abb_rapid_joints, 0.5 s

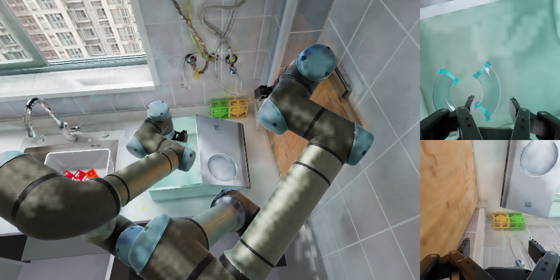R joints 45 -127 110 -95 -70 -40, 376 -267 637, 49 1 -87, 0 100 1, 88. L joints 57 -93 132 -130 -90 -108, 391 118 289, 0 0 -100, -97 25 0, 56. Camera -171 -22 1266, 54 -3 -84, -9 -100 -2
T_ROB_R: MoveAbsJ [45.0,-126.9,109.9,-95.1,-69.7,-39.8], vmax, fine, tool0;
T_ROB_R: g_MoveTo 87.6;
T_ROB_L: MoveAbsJ [57.2,-93.3,132.5,-130.0,-89.9,-107.9], vmax, fine, tool0;
T_ROB_L: g_MoveTo 56.0;

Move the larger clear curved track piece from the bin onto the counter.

T_ROB_L: MoveAbsJ [57.1,-89.1,134.9,-136.4,-90.0,-108.6], vmax, fine, tool0;
